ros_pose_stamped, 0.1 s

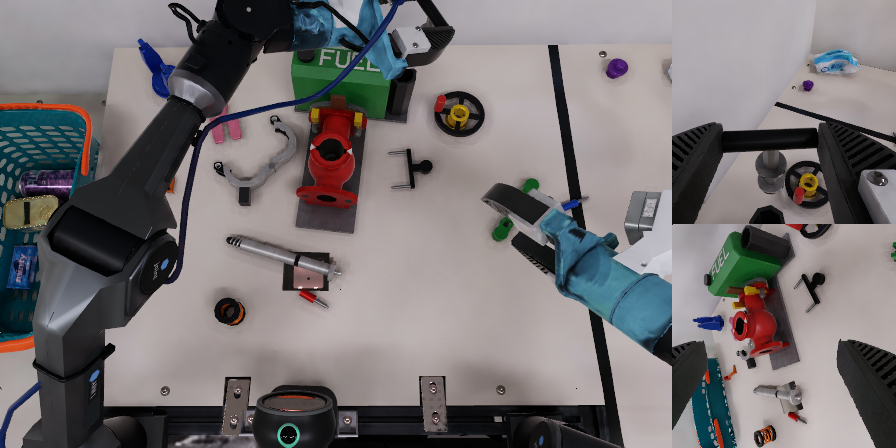R 260 -210 198, 68 45 -58, -29 -56 -77, 87. L 521 -126 225, 36 -87 -34, -92 -39 2, 64. Camera 106 -15 709, 28 1 -96, 0 -100 -1
right_pose: {position: {x: 0.2599, y: -0.2095, z: 0.1976}, orientation: {x: -0.840, y: 0.294, z: -0.276, w: 0.363}}
right_gripper: {position: 0.0870}
left_pose: {position: {x: 0.5213, y: -0.1263, z: 0.2254}, orientation: {x: 0.685, y: -0.448, z: 0.475, w: 0.323}}
left_gripper: {position: 0.0644}

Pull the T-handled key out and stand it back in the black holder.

right_pose: {position: {x: 0.2598, y: -0.2094, z: 0.1976}, orientation: {x: -0.840, y: 0.294, z: -0.276, w: 0.363}}
right_gripper: {position: 0.0876}
left_pose: {position: {x: 0.5202, y: -0.1181, z: 0.2057}, orientation: {x: 0.683, y: -0.473, z: 0.449, w: 0.331}}
left_gripper: {position: 0.0242}
